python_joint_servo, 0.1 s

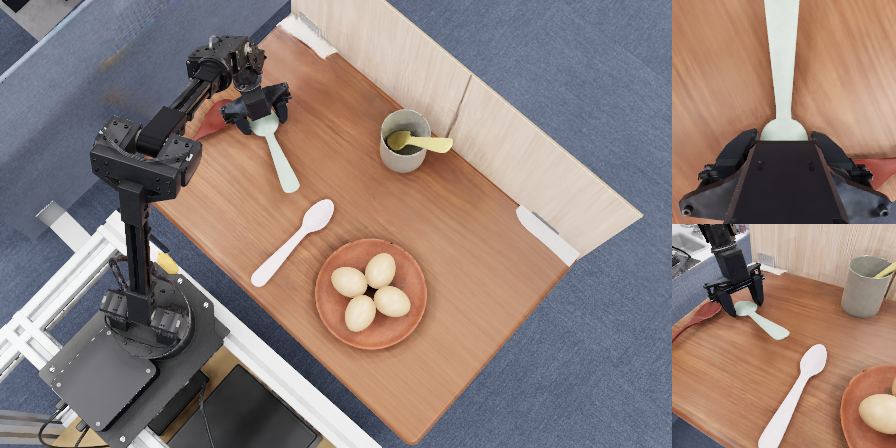R joints 24 26 12 -14 63 148, 310 104 18, -7 -24 -97, -90 44 -4, 42. Camera 51 -298 1210, 17 18 -97, 67 -74 -2
arm.servo_j([0.419, 0.462, 0.210, -0.246, 1.100, 2.590])
arm.gripper.move(0.042)

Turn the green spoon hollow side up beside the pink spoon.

arm.servo_j([0.448, 0.545, 0.130, -0.316, 1.260, 2.632])
arm.gripper.move(0.000)
